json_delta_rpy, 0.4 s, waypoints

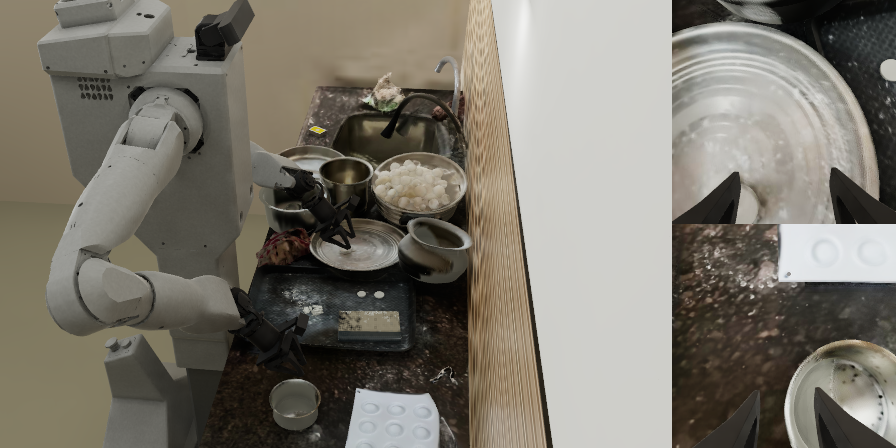R 310 -344 90, 68 -3 -73, -5 -100 0, 34. L 378 159 79, 65 -11 -75, -18 -98 -1, 54. Camera 503 -1543 1299, -8 82 -56, 100 9 0

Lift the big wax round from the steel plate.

{"right": {"position": {"x": -0.6, "y": 3.0, "z": 8.4}, "rotation": {"roll": -0.2, "pitch": -4.8, "yaw": 0.1}, "grip": 0.39}, "left": {"position": {"x": -20.3, "y": 46.0, "z": -14.5}, "rotation": {"roll": 0.2, "pitch": 1.5, "yaw": 1.5}, "grip": 0.62}}
